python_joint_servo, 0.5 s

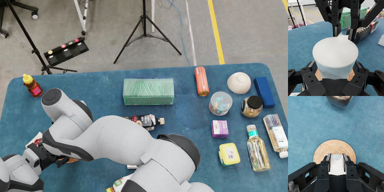R joints 39 38 10 -91 -8 128 70, 471 264 115, 0 0 -100, -89 -46 0, 23. L joints 40 18 -8 -150 -100 121 123, 439 319 74, 68 -59 -44, -66 -75 0, 72. Camera 54 -42 1178, 49 1 -87, -2 -100 -2
right.servo_j([0.687, 0.668, 0.170, -1.587, -0.135, 2.241, 1.218])
right.gripper.move(0.023)
left.servo_j([0.705, 0.318, -0.134, -2.624, -1.744, 2.112, 2.145])
left.gripper.move(0.072)

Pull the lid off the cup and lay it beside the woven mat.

right.servo_j([0.683, 0.633, 0.174, -1.583, -0.127, 2.200, 1.211])
right.gripper.move(0.000)
left.servo_j([0.706, 0.377, -0.128, -2.602, -1.756, 2.109, 2.186])
left.gripper.move(0.032)
